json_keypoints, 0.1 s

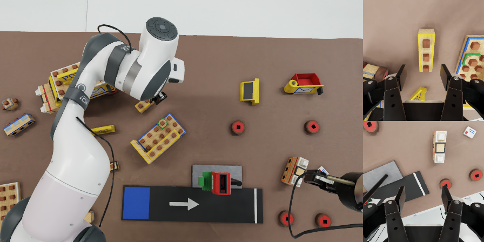R 386 -344 290, 1 0 -100, -41 -91 0, 57. L 666 113 89, -15 21 -96, -75 -66 -3, 58. Camera 450 10 878, 15 -2 -99, 0 -100 2
{"right": {"points": [385.1, -344.4, 409.7, 401.5, -308.9, 289.8, 370.1, -379.7, 289.6]}, "left": {"points": [684.1, 87.4, 204.4, 636.3, 87.5, 87.6, 695.0, 138.7, 89.7]}}

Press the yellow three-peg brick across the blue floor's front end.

{"right": {"points": [385.1, -344.5, 409.6, 401.6, -308.8, 289.7, 370.0, -380.2, 289.5]}, "left": {"points": [683.2, 82.4, 189.6, 634.3, 81.6, 73.3, 693.3, 132.7, 74.3]}}
